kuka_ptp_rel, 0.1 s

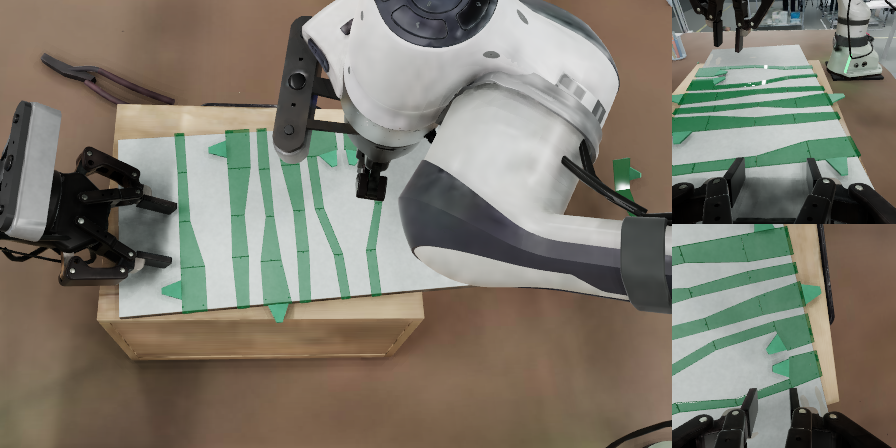R joints 45 -3 10 -126 -15 128 -19, 350 -105 272, 24 -3 -97, 96 -13 24, 32. L joints -54 -13 8 -157 -106 142 139, 268 111 229, -2 -86 -50, -100 2 0, 57. Camera 0 1 917, 38 -10 -92, -2 -100 10

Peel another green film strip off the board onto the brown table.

R: PTP_REL {A1 0.05, A2 0.38, A3 -0.08, A4 -0.27, A5 -0.36, A6 0.58, A7 0.33}
R: GRIP(30.6)
L: GRIP(56.3)
